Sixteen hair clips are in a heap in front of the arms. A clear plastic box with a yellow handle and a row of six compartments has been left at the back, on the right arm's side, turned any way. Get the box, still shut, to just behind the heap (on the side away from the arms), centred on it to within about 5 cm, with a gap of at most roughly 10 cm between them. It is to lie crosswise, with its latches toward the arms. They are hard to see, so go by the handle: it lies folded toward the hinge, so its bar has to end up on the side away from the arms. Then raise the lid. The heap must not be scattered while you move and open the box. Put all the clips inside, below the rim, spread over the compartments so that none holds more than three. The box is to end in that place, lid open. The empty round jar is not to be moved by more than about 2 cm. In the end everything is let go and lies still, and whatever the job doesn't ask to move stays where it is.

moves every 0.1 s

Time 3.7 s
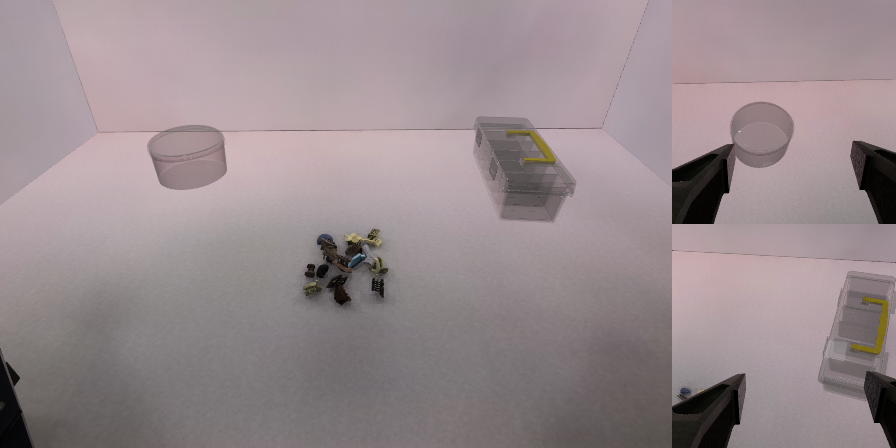C536 R559510341478555580597507522069 L436503351514540591599489490069

R504508510497495496500
R504509511497494496500
R510512520495494497500
R504507518496494498500
R508510525495493497500
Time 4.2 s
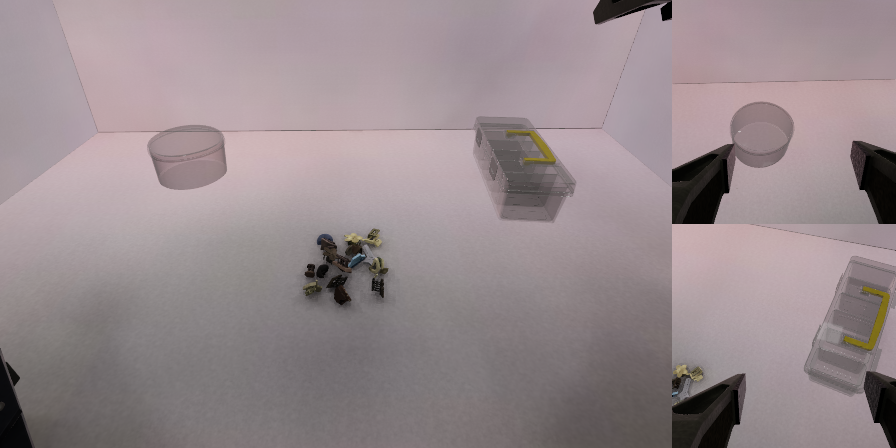C536 R562517347475563573594499533069 L436503351514540591599489490069

R508513529494488494500
R508511524495491495500
R509512525495491495500
R508513529495488493500
R508510524496491495500
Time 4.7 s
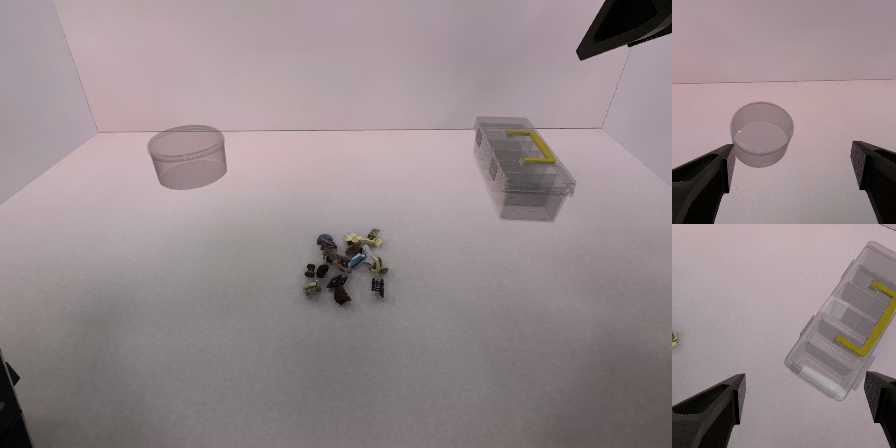C536 R566525357471574561586493550069 L436503351514540591599489490069

R509510526496490494500
R510513529495488492500
R509510525496490493500
R509511525495489493500
R511514529495487491500
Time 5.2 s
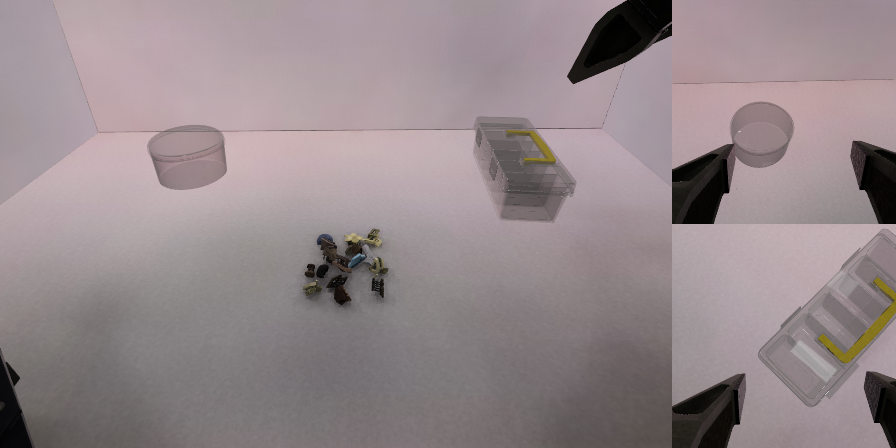C536 R570533367470583548576490565069 L436503351514540591599489490069

R509510524496490493500
R510510525496489493500
R511513529495487491500
R509510524496489493500
R509509526496489492500
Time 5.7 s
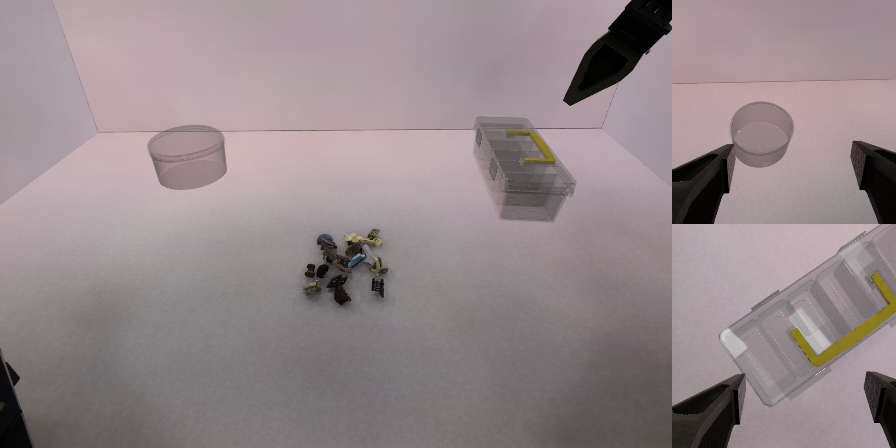C536 R575541377474590534562489577069 L436503351514540591599489490069

R511511530496487491500
R508508524497489493500
R507509525496488492500
R507511529495485491500
R505507525497487492500
